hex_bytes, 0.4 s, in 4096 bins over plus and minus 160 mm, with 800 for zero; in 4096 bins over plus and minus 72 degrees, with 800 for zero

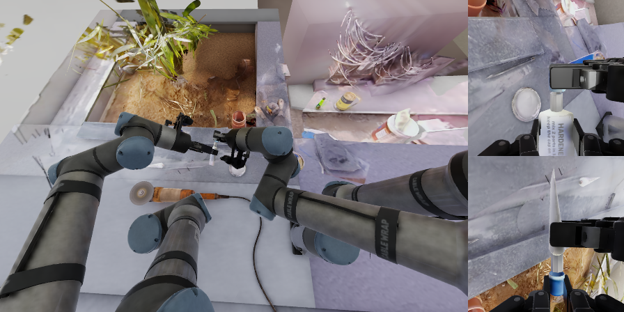R -80 544 313, -62 66 41, -74 -67 -5, 17. L -101 566 261, 74 68 2, 62 -66 -42, 39. Camera 764, -2 92 39, 100 2 0

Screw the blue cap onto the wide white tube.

829804803800800800FFF800800800800800800FF0
